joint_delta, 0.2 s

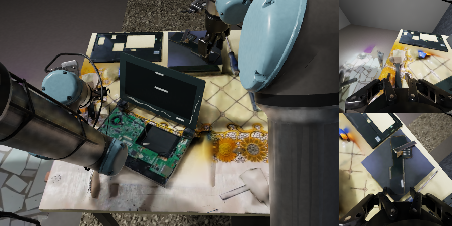R joints 96 -47 72 -117 -88 -224, 731 -79 51, 2 3 -100, 76 -64 -1, 74. L joints 68 -67 138 -189 -69 147, 554 320 32, 55 16 -82, 28 -96 0, 50. Camera 1 4 716, 59 7 -81, 4 -100 -6

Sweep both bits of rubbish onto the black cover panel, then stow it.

R500472470554500500501 L471392535581514472500
